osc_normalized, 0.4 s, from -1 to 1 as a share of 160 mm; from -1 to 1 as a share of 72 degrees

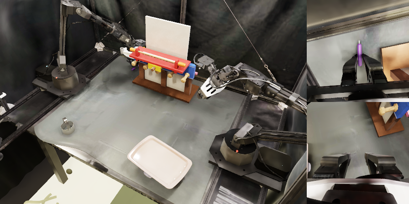R 64 -266 214, 18 55 -82, 96 -28 2, 29. L 341 243 12, 26 -5 -96, -15 -99 1, 11. Camera -682 -461 855, 64 36 -68, 49 -87 0

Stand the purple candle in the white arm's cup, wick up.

[0.000, 0.000, 0.000, 0.000, 0.000, 0.000, 0.02, -0.009, 0.079, 0.227, 0.028, -0.023, -0.001, 1.00]
